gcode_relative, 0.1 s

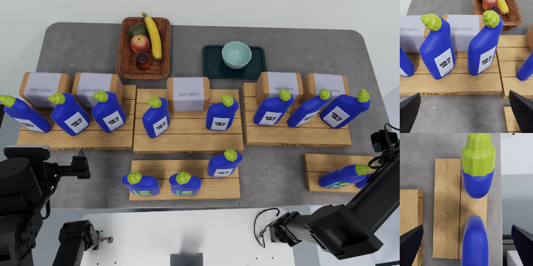R 164 -553 226, 5 -36 -93, -100 4 -7, 87. L 197 300 293, 78 -1 -62, -1 -100 -1, 87. Camera -7 8 932, 37 -7 -93, -4 -100 6

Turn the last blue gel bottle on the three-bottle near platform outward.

T1 G91 G1 X2.8 Y28.0 Z4.3 A1.9 B-1.1 C0.3 S87.8
T2 G91 G1 X0.0 Y0.0 Z0.0 A0.0 B0.0 C0.0 S87.7
